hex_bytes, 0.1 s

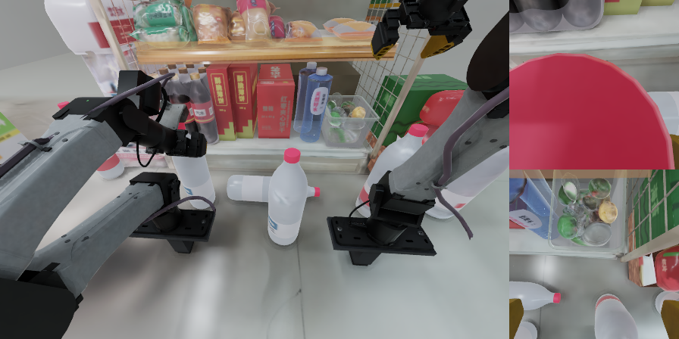R 333 99 495, 3 86 51, 100 0 -6, 94. L -209 297 432, 9 72 69, 99 0 -13, 89. Camera 549, -2 67 74, 100 4 0

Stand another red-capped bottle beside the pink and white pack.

8008008008008008000008008008008067F37FB0D7
